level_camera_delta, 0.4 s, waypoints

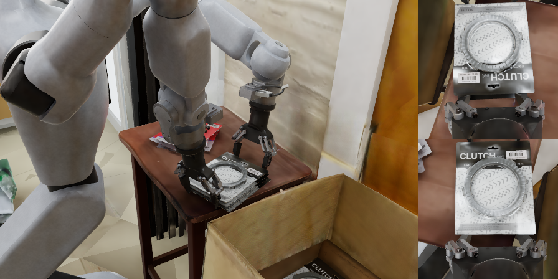R -14 640 804, 14 98 16, 75 0 -66, 89. L 112 640 943, -15 97 -18, -75 0 67, 89. Camera 651, 0 50 86, 100 -1 0

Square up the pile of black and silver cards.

R509499506500500500501 L508500507501499500501
